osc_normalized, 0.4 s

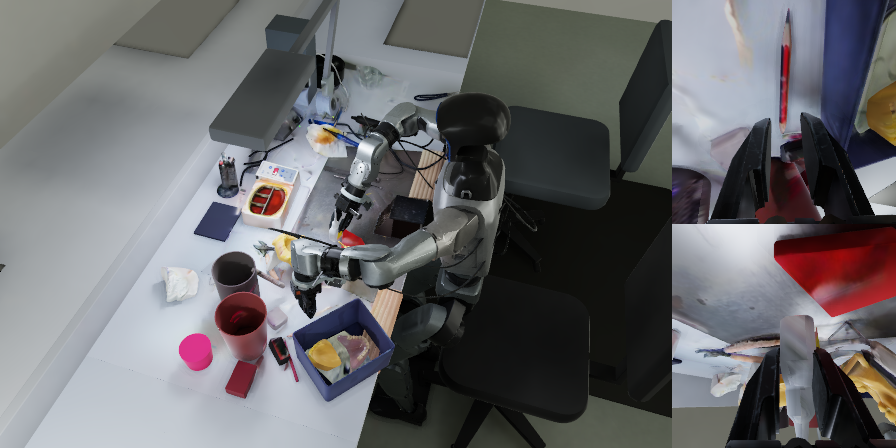R 293 37 53, 27 53 -80, -89 45 0, 17. L 278 291 55, -8 24 -97, -65 73 24, 18. Camera 12 896 1125, 20 -62 -76, -95 -31 0

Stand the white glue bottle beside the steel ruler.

[0.040, -0.374, 0.023, -0.001, -0.008, -0.240, 1.00, 0.000, 0.000, 0.000, 0.000, 0.000, 0.000, 0.59]
